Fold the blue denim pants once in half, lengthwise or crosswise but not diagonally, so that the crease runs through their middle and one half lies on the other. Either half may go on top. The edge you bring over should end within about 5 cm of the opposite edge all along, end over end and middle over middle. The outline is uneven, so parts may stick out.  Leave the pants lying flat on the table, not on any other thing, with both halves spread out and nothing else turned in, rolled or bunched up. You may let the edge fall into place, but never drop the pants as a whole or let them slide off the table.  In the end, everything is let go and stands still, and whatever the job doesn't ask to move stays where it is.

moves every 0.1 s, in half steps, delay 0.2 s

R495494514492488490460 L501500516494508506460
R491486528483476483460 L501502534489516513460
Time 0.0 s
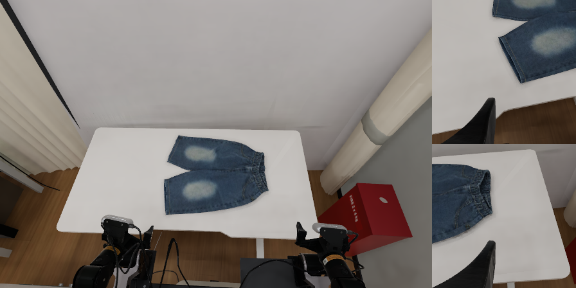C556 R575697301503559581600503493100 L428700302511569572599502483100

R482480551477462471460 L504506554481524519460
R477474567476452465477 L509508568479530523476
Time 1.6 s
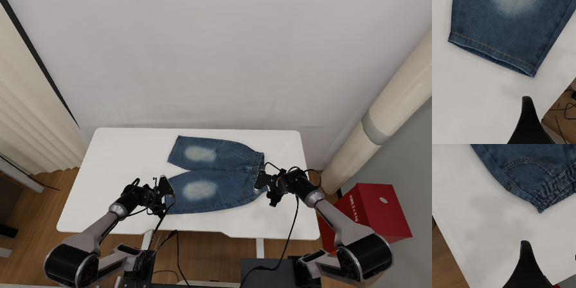C556 R547722340492597522526481595043 L439732331506598521551515415043

R435618521483440483500 L528588507485542513500
R438620513483442485500 L526590501485542513500
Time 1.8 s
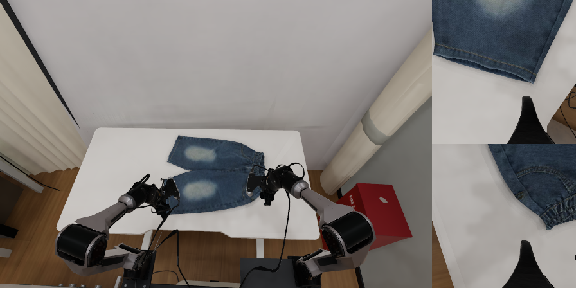C556 R542732342494599515509486599043 L441739332504599515540512409043

R448614504485446487500 L522584495486538511500
R454608498485452489500 L520578493486536509500
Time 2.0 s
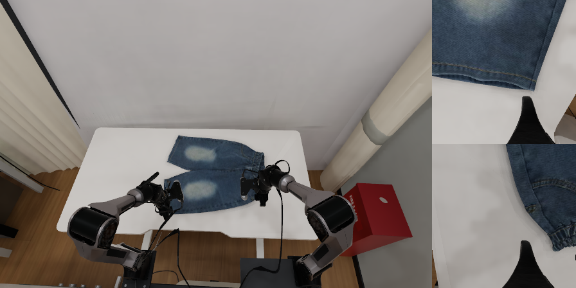C556 R538740343496599510496490599043 L442745332503599510532509406043

R464590494488460493500 L516564491488530507500
R472574493492466494500 L514554491490526504500
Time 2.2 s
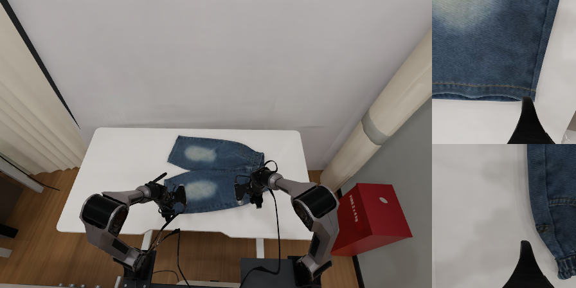C556 R534750342499600504482496598043 L443752331500600505522505403043

R482544497496478496500 L510534496496516502500
R490520502500488498500 L506518500498508502500
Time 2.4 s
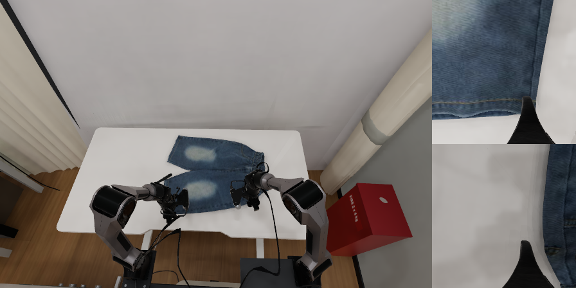C556 R532757341501600499471501596043 L444757330499600502514502401043

R494506504 L504508502
R496502506 L504504500
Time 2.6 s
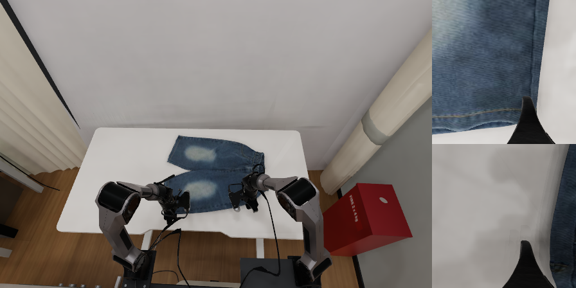C556 R531761341502600498466503594043 L445759330499600500510501401043

R498502504 L504504500
R498502504 L504504500
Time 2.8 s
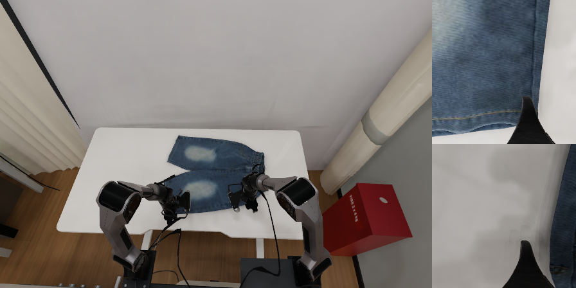C556 R531761341502600498466503594043 L445759330498600501509501400043

R498502504 L502504500
R498502504 L502504500
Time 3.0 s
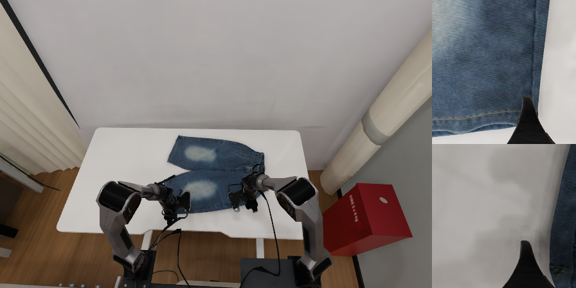C556 R531761341502600498465503594043 L445759330498600501509501400043

R498502504 L502504500
R498502504 L502504500
R498500504 L502504500
L502502500
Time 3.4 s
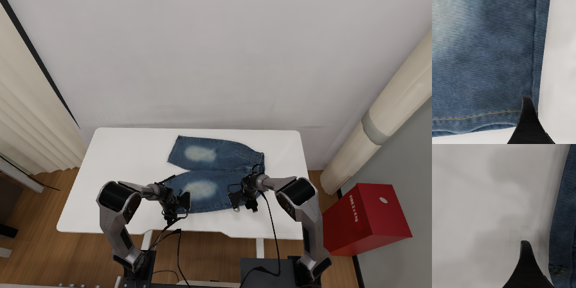C556 R530761341502600498465502594043 L445760330498600501509501400043

hold
hold
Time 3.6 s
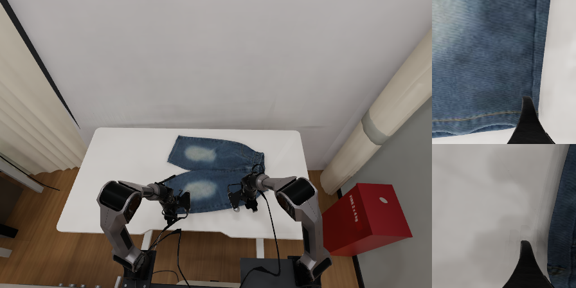C556 R530761341502600499464502593043 L445760330498600500509501400043

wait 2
R500502504 L502502502
R500504510 L502504506
R503504516 L500506510
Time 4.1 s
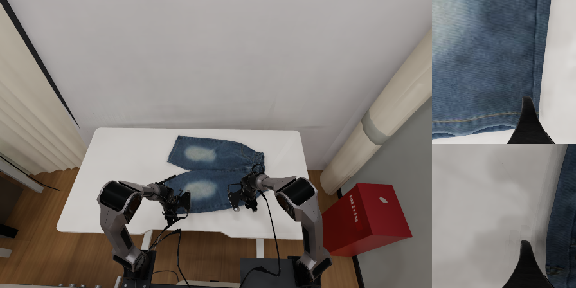C556 R530761341502600499464502593043 L445760330498600500509501400043

R503504516 L500504508
R504508510 L498508506
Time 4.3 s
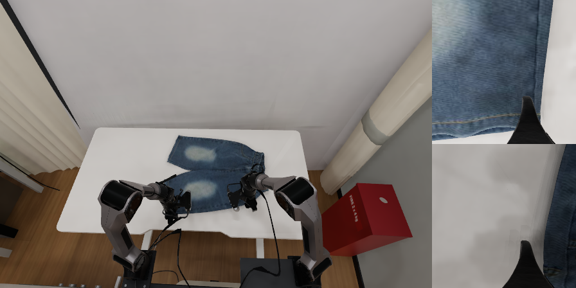C556 R529762343502600499463501593043 L446760331498600500509500400043

R506512504 L498512502
R508516502 L498516502
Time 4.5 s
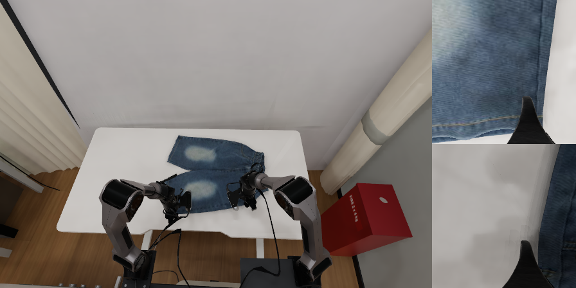C556 R529762344501600499463501593043 L446761331498600500509500400043

R506518502 L498518504
R506514504 L498514502
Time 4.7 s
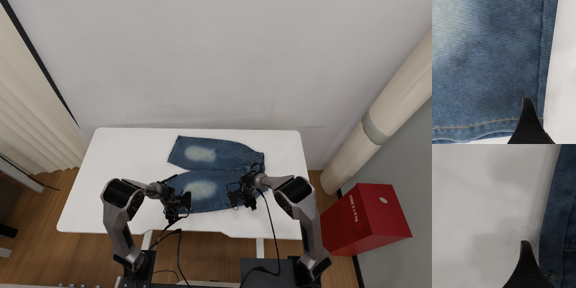C556 R529763343502600499463502593043 L446762331498600500509500400043

R506514502 L496514502
R506516502 L496516502
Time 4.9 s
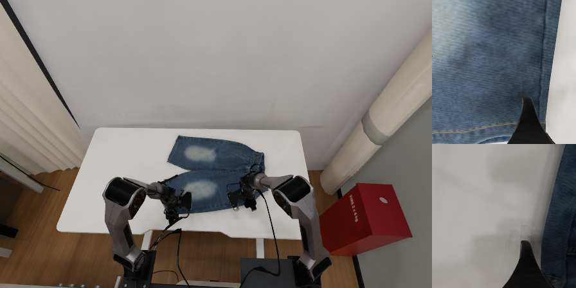C556 R529765343502600498463502593043 L446763331498600500509500400043

R506516502 L496514500
R508518502 L496514500
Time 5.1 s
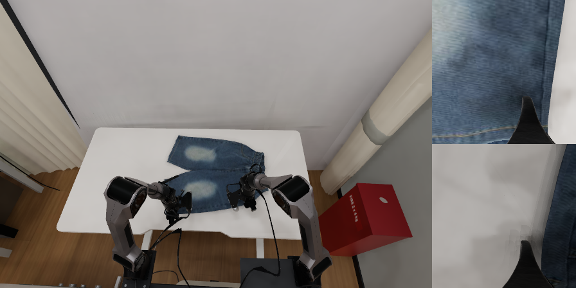C556 R529765343502600499463502593043 L446764331498600500509500400043

R500500500500500500500 L500500500
R500500500 L500500500
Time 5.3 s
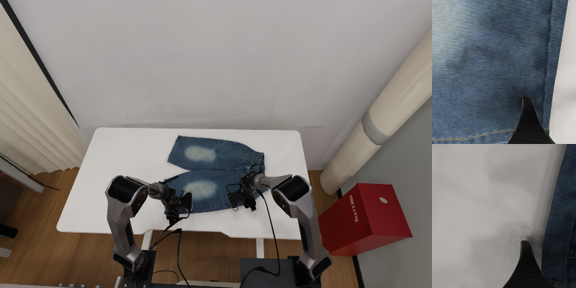C556 R529766343502600499463502593043 L446765331498600500509500400043

hold
hold
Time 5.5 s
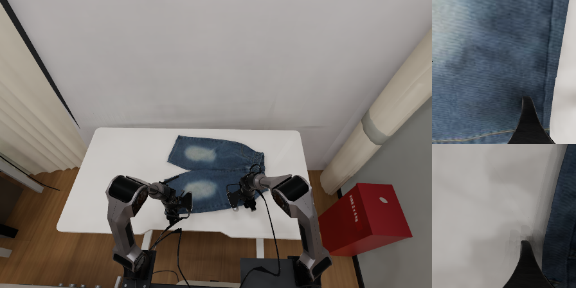C556 R529766343502600499463502593043 L446765331498600500509500400043

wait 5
R500506500500500500460 L500504500500500500460
R500508500500500500460 L500506500500500500460
R502508496498500500473 L498506494498500500472
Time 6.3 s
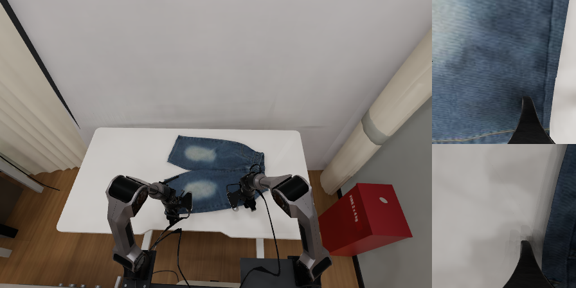C556 R529766344501600500463501593027 L446765333498600502509502400028

R504506494498500498492 L494506490496500502491
R504504494498500498492 L494506492496500502492
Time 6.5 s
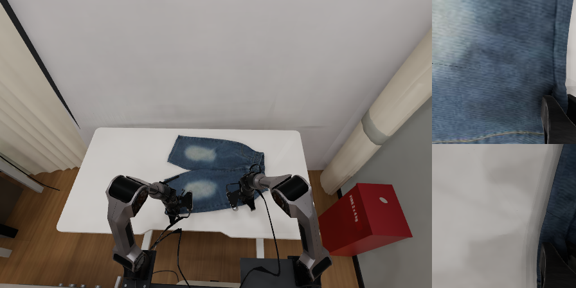C556 R529766344501600500463500593009 L447765333498600502508502400009

R504504494498500498492 L496504492496500502492
R504508494 L496508492
R504510494 L496508492
R506510494 L496508492
R506510494 L496508492
R506510494 L496508492
R506512494 L496508492
R500500500500500500492 L500500500500500500492
hold
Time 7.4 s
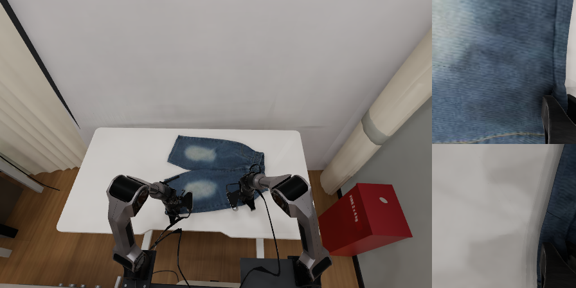C556 R529766345501600500463500593009 L447765333498600502507502400009

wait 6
R502496496498500506492 L500484498500500502492
R502490494497500514492 L500468494498500506492
R503478488495502522492 L500442490498500508492
R503468480493506528492 L501420488498500510492
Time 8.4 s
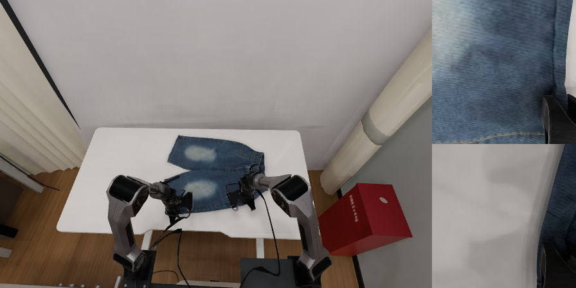C556 R529766345499600500461500592009 L447764332497600502507502400009

R501470480495506524492 L500432490498500510492
R503454466493510526492 L499416482496500510492
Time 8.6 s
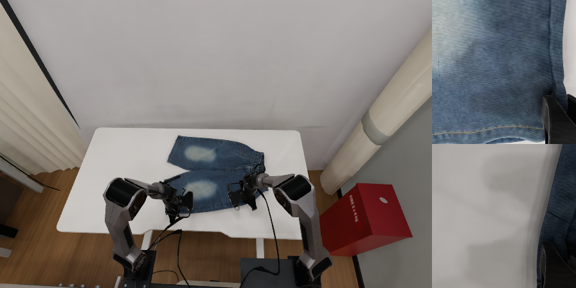C556 R529765344492600499462498593009 L447759332495600502507502400009

R502438456491514530492 L501396476497500512492
R504422444489518532492 L503376468499500512492
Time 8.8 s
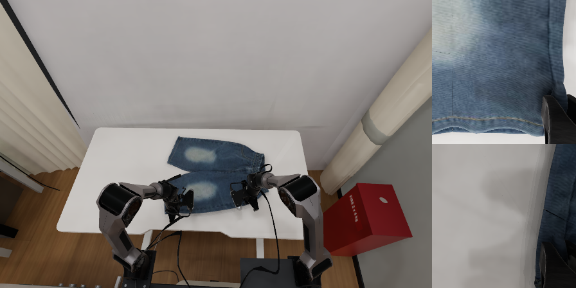C556 R529763342486599497464497593009 L447753331492600501505502400009

R501412436489520532492 L502370462501500512492
R499404436487522529492 L503368468511502512492
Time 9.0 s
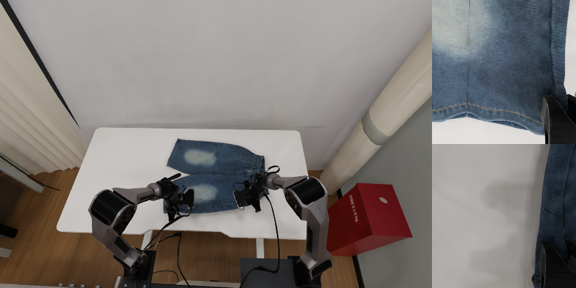C556 R530757339477597497469496595009 L448744329489599501504501400009

R499398440487524527492 L501366474519504511492
R498396462487524523492 L502370502526506509492
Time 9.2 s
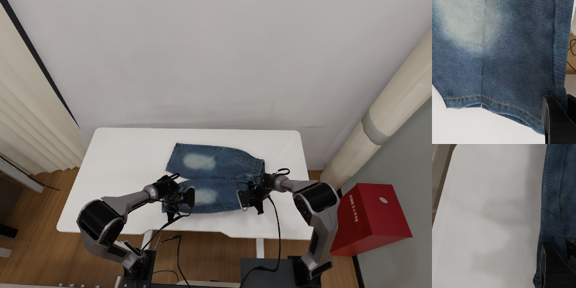C556 R530750334470595497474495597009 L449733326486599503503503400009

R499394482485526519492 L501374526530508509492
R498414510487526513492 L498404552524506505492
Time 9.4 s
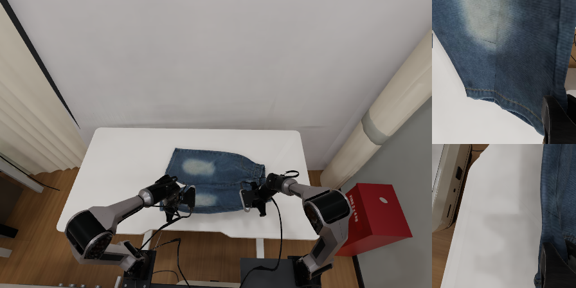C556 R530742331464593496480496598009 L450723325484598510500510401009

R497432534488524511492 L495430566516506503492
R500448546492520506492 L493450570508506504492
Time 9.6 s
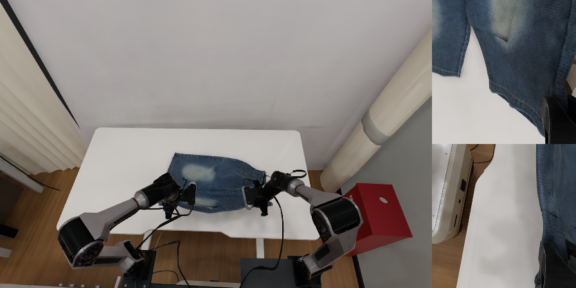C556 R530735331460592495487500599009 L451714330483597519497519402009

R500464554492516504492 L495470576502506504492
R499480558492514504492 L496486580498506504492
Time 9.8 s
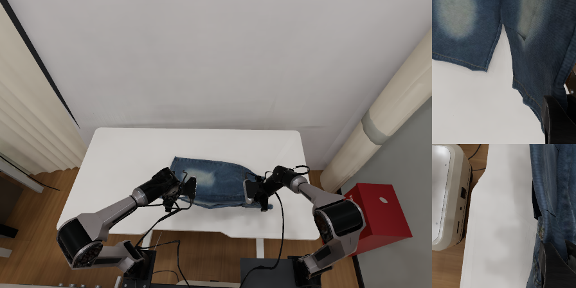C556 R530732335459591496491500600009 L451710334484596522497522402009

R499488560492514504492 L496494580496506504492
R499494562492514502492 L496502580496506502492
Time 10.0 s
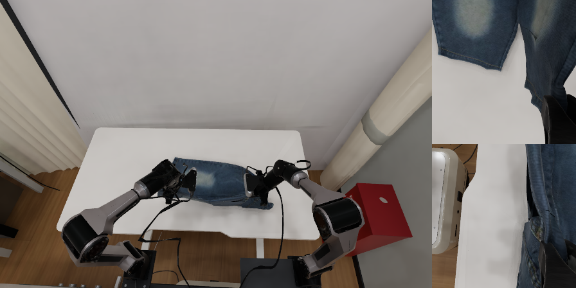C556 R530730341458591496495502600009 L451708343483596523495523403009

R501500566494514502492 L496510580494506502492
R501502566494514502492 L495516578494506500492
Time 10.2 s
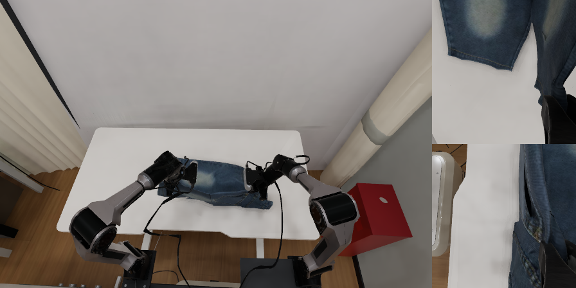C556 R530730346458591496499504600009 L451708350483596523494523403009

R503508566494514502492 L495524578494506500492
R503514566496514500492 L497528578494506500492
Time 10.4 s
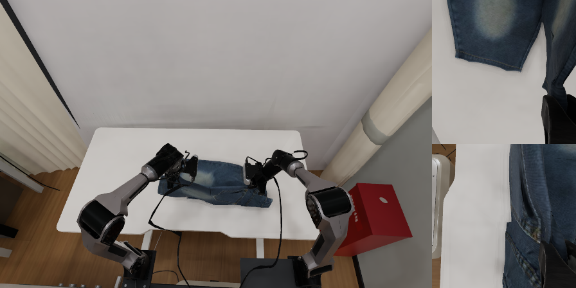C556 R530732351458591496501506600009 L451709357483596522493521402009

R503516564496512500492 L497532576492506500492
R503524562496512500492 L497540570490506500492
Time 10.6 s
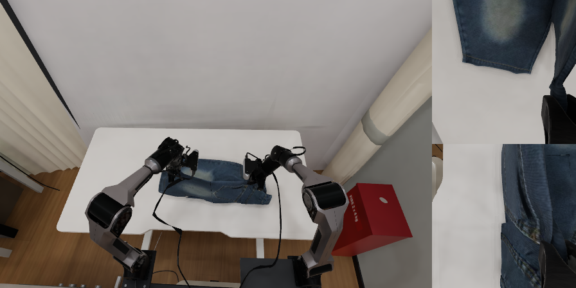C556 R530734357458591496504507600009 L451711364483596521493520402009

R503530560494510500492 L497548566488506501492
R503532558494510500492 L497550562488504501492
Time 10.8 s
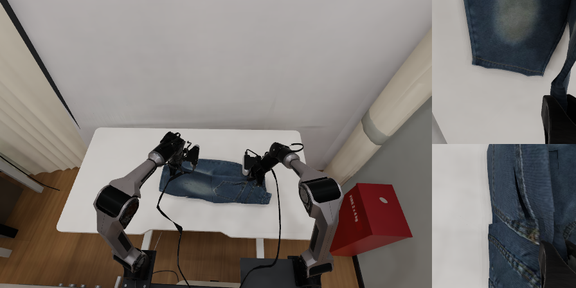C556 R530736362459591496507507599009 L451714371484596521492519402009

R500536554494510500492 L499556558488504501492
R500536546496510500492 L498556550486504501492
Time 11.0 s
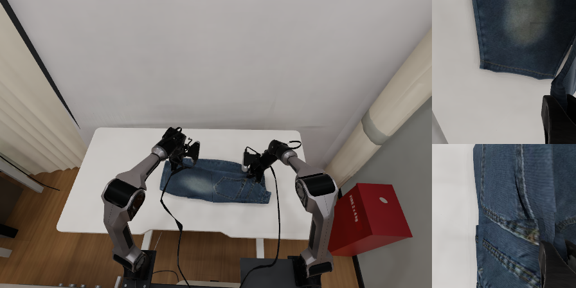C556 R531740367459591496509509599009 L451718377484597519491518402009

R500532540496508500492 L498546542488502501492
R499526534496508502492 L497536532490502500492
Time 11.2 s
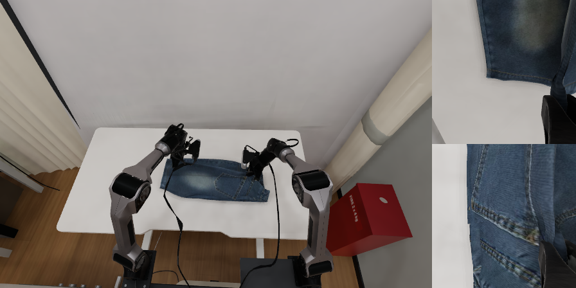C556 R531743370460591495510510599009 L451723381483597517490515402009

R499520526498508502492 L497530522492502498492
R501514520498508502492 L497524516492502498492
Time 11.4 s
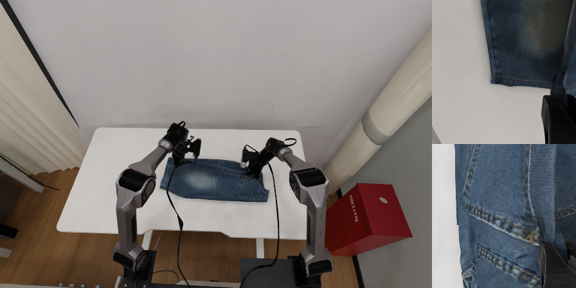C556 R531748374460592495512511599009 L451728386483598514490512401009

R499508516498508502492 L497518512494502498492
R499506516500506502492 L496514508
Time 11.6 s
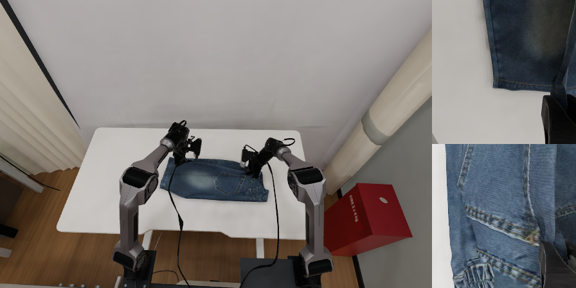C556 R531751375460592494512512599009 L451731388483598512489511401009

R499504516500506502492 L496510506
R499502514500506502492 L496510506
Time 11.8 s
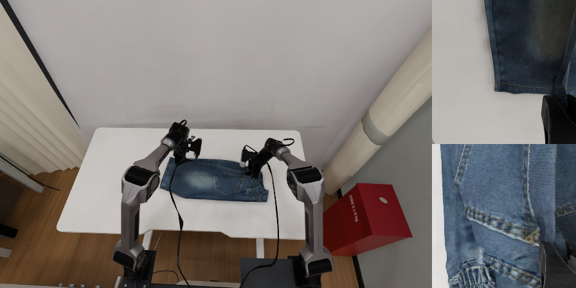C556 R531752375460592494513513598009 L451733389483598511489510401009

R501500516500506502492 L496508508496502498492
R501500516500508502492 L496508510
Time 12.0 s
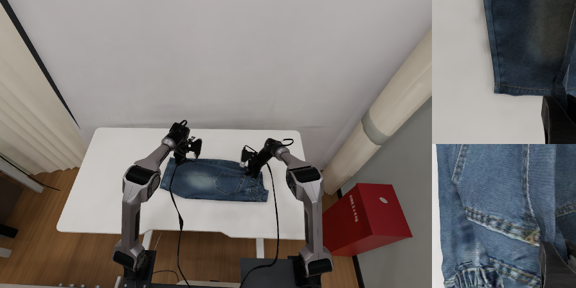C556 R531753376460592493513513598009 L451734389483598511489509401009

R501496514500506502492 L498504508
R498492510502506502492
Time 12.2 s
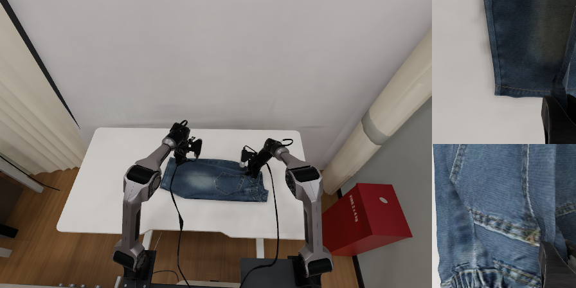C556 R531755377460592493514513598009 L451735390484598510489509401009

R500488510502506502492 L496496498
R500488508 L496494498
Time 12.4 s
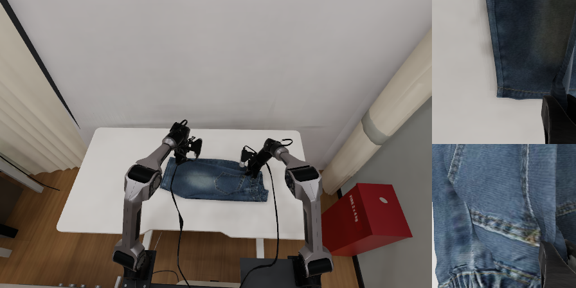C556 R531755377460592493514514598009 L451736390484598510489508401009

R500488508 L496494496
R500488508 L496494496
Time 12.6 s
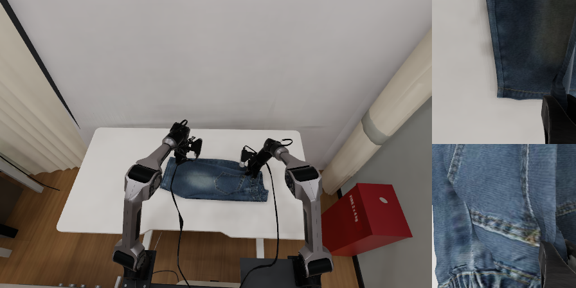C556 R531755377460592493514514598009 L451736391484598510488508401009

R500488508 L496494496
R500488508 L496494496
R500488508 L496494496
R500488508 L498494496
R500490506 L498494498
R500490506 L498494500
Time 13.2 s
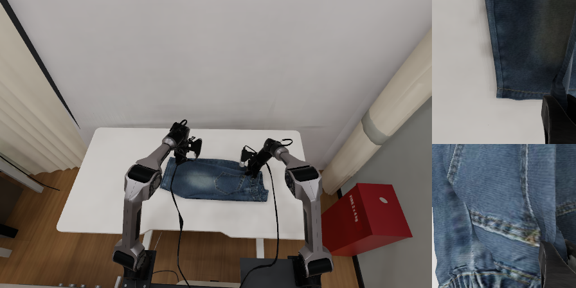C556 R531755377460592493515514598009 L451736390484598510489508401009

R500490506 L498494500
R498490506 L498496500
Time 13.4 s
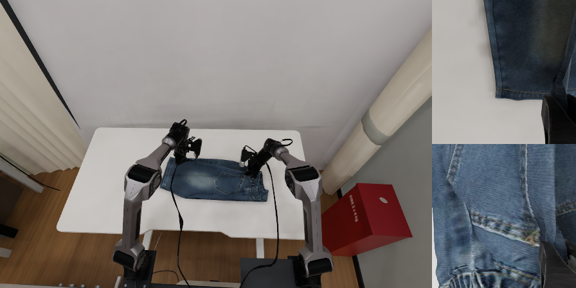C556 R531755377460592493515514598009 L451736390484598509489507401009

R500490506 L498496500
R500490506 L498496500
R498490506 L498496500
R498490506 L498496500
R500490506 L498496500
R500490506 L498496500
R498490506 L500496500
R500490506
R500490506
R498490506 L498496500
R500490506
R498490506
R500488510502502502540 L500496506502500500540
R501488516502502502540 L501494512504500500540
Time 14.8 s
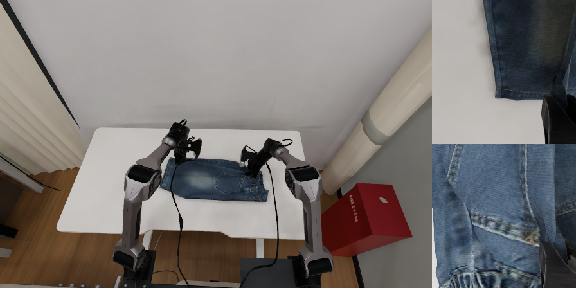C556 R531755377460592493515514598009 L451736390484598509488507401009

R503482522502502502531 L503488520506500500532
R503482520498500500511 L503486526508498500512
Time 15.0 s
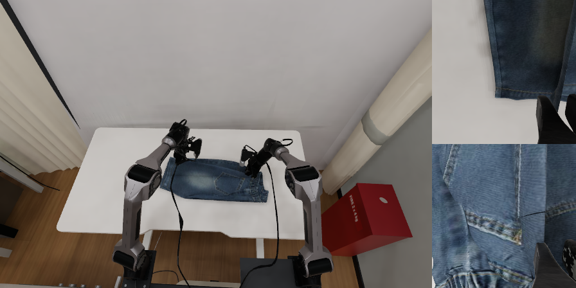C556 R531755378460592494516513598028 L451736390484598509488507401028

R504472510496498500522 L499474520508498498522
R508462502494498500521 L495464514508500498521
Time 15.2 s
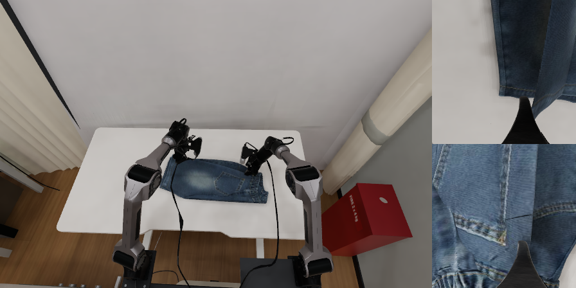C556 R531752382459591497518511598049 L452733392485598512488510401049

R517442481496496498540 L482444495510500498540
R522422465496498498531 L471420481514500497531
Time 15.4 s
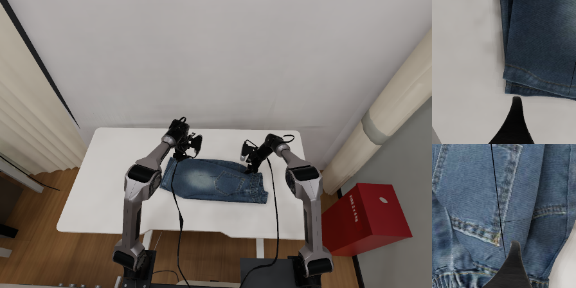C556 R531750383459591496518512598069 L452732393486598513489511401069

R529412439498498500516 L456414452510500500517
R534416416 L443422432506500500500
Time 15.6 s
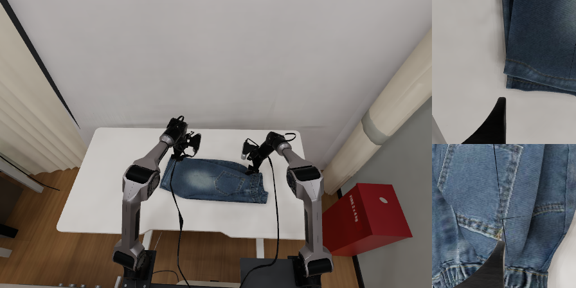C556 R533745382460591496517512598098 L450725392486598516489515402097

R529446425 L451450438
R518468443 L466474457
